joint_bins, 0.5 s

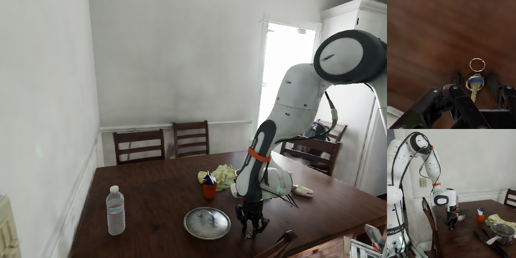R joints -4 20 -4 -151 26 172 -116, 395 -95 12, 1 1 -100, -99 12 -1, 36. Camera 189 564 582, 59 -77 -23, -79 -61 3

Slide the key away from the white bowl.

127 127 129 128 129 128 127 144
